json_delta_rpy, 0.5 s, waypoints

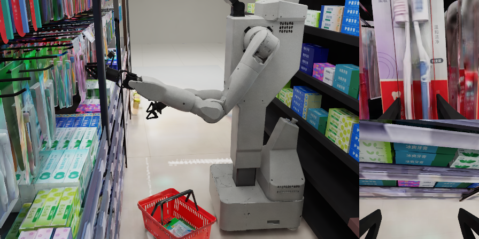R 603 -293 619, 80 -10 -60, -1 -99 15, 89. L 859 333 1077, 94 -2 35, -2 -100 1, 40. Base. Head 0 43. Camera 552 1994 1414, -7 -94 -34, -100 7 0

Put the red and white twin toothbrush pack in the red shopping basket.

{"left": {"position": {"x": -23.4, "y": -3.2, "z": 4.9}, "rotation": {"roll": 0.3, "pitch": 0.0, "yaw": -0.2}, "grip": 0.40}, "base": {"forward": 0.1, "left": 0.3, "turn_left": 0.0}, "head": {"pan": 0.0, "tilt": 0.1}}
